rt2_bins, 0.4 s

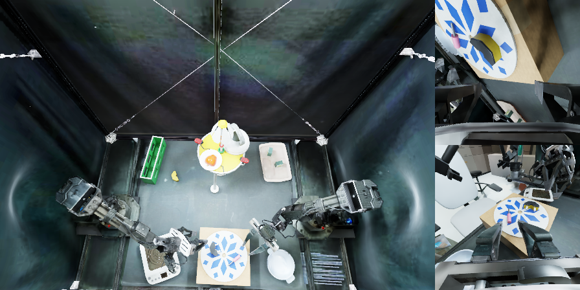R -150 -136 143, -61 73 -31, 77 63 -1, 34. L -108 61 144, 12 -72 -69, 50 64 -58, 67. Camera -204 -2 1250, 43 0 -90, 1 -100 1

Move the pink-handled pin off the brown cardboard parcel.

0 128 128 128 128 128 128 127 112 124 129 136 76 103 0
